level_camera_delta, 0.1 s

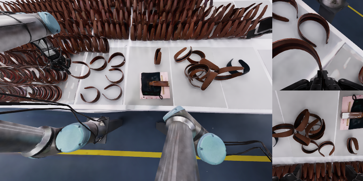R 391 213 241, 4 88 47, -100 0 8, 87. L -509 530 308, 18 86 -47, -73 -20 -65, 5. Camera 644, -3 95 30, 100 3 0

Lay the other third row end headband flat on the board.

R500500500500500500501 L509519488497506470495
